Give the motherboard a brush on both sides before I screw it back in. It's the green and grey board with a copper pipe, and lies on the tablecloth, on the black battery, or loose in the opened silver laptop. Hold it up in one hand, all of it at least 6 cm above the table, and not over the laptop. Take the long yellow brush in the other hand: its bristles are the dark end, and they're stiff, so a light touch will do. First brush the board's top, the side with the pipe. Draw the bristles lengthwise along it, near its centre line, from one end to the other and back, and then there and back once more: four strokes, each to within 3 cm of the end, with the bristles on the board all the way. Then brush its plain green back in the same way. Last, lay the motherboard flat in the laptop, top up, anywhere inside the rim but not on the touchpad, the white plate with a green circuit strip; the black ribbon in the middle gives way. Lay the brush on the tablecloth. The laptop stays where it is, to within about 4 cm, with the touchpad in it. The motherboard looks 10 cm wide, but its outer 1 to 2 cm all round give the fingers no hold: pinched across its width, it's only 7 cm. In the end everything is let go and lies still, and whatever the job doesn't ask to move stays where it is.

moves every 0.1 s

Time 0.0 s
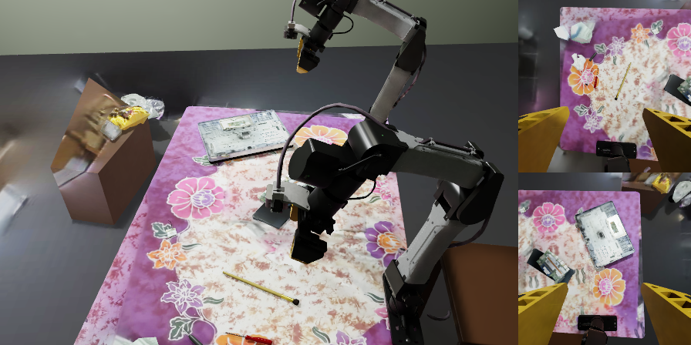C540 R534663572452587506510499600094 L518663397454589501507502600094

L495506502500501497460
L490513504500503493460
L480530509499506485464
L472541516497509480481
L468550523495512476491
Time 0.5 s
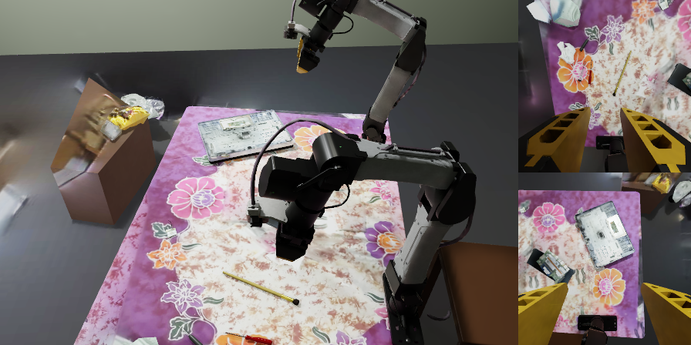C540 R534663572452587506510499600094 L513674400470595504511500599037

L467554526494514475500
L472558529492515475500
L476560530491516475500
L483562530490516477500
L486564528490516479500
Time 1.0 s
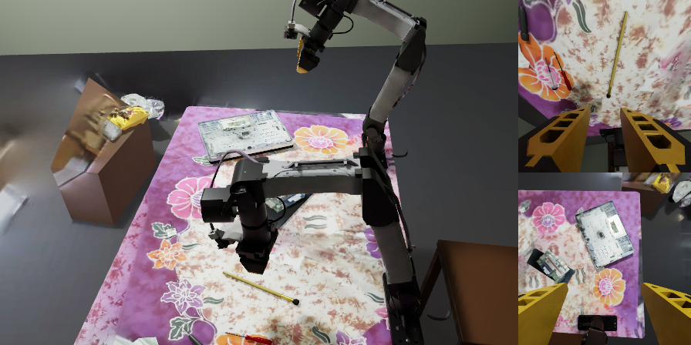C540 R534663572452587506510499600094 L503706413516599496532499595037

L491562520492512485500
L493559514494509491500
L495544506497506497500
L501534502498504498500
L501519501499503499500
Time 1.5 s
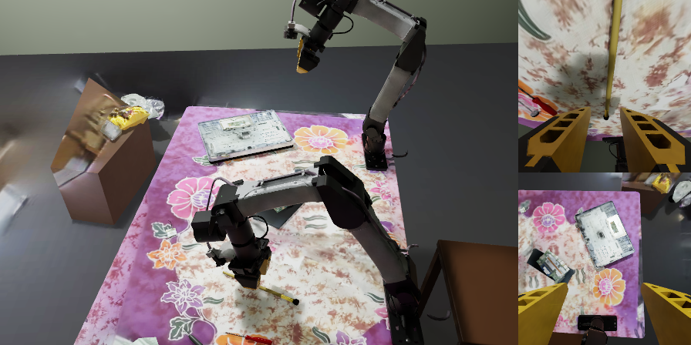C540 R534663572452587506510499600094 L502726417527596489540500592037

L500509502499503499500
L499505502
L498505502
L498505503
L498505503
L498504503
L498504503
L498504503
L498504503
L498504503
L498504502
L498502502
